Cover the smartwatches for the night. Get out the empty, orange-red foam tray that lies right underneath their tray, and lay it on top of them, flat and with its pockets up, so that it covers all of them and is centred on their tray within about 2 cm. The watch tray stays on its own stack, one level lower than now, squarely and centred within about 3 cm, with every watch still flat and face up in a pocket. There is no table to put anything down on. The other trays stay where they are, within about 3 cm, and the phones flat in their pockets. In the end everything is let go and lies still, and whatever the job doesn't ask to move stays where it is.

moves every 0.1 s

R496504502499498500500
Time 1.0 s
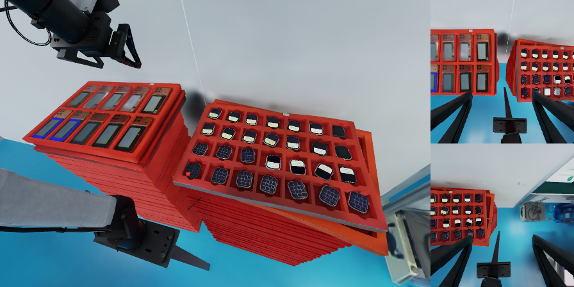C551 R616543297516587546596498472098 L442544346509589545597502478098

R491507504499495499500
R481516508497490499500
R472521512496485498500
R475517510498486497500
R475516511499485496460
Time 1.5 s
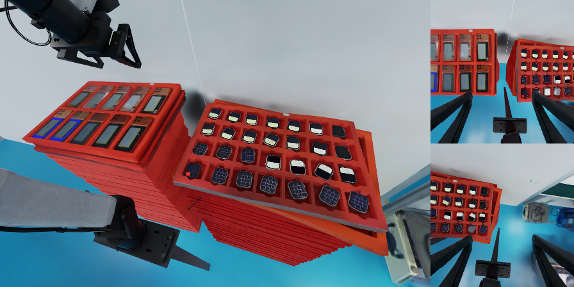C551 R607551301509590542599497486089 L442544346509589545597502478098

R474516511499485496460
R471517512499483496460
R470520514498482496472
R470522514498482496482
R472521514497483496495
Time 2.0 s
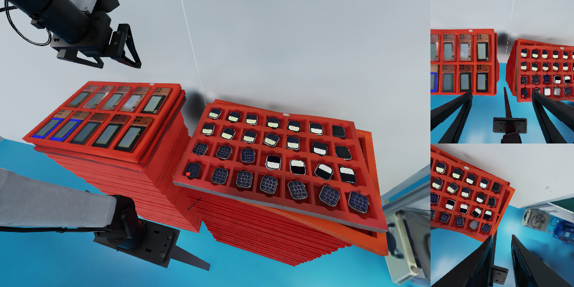C551 R595560305502591540599494508032 L442544346509589545597502478098

R471523515497483496500
R471525517496482496500
R471526515496482496500
R471526515496482496500
R470526515496482496500
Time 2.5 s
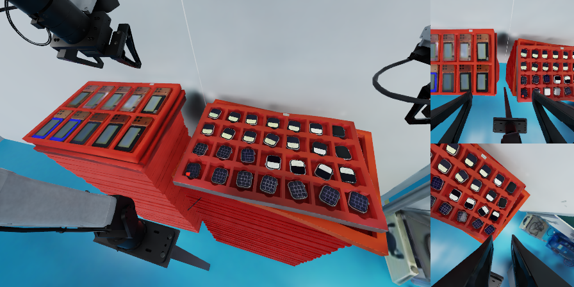C551 R583570311497594535595492531031 L442544346509589545597502478098

R471525514496482497500
R470526515496482497500
R469527514496481497500
R470526513496481497500
R469527512496481497500
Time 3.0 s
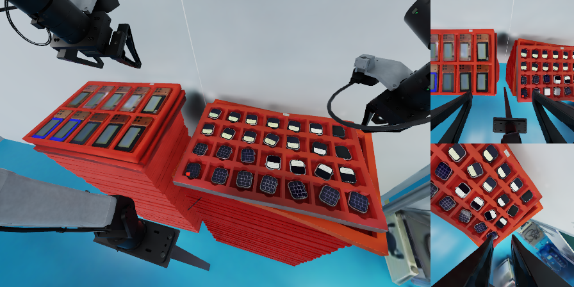C551 R571580316493596528585491552031 L442544346509589545597502478098

R468528513495481497500
R469526512495481497500
R468525513496481497500
R467521516497480498500
R467516517498481499500
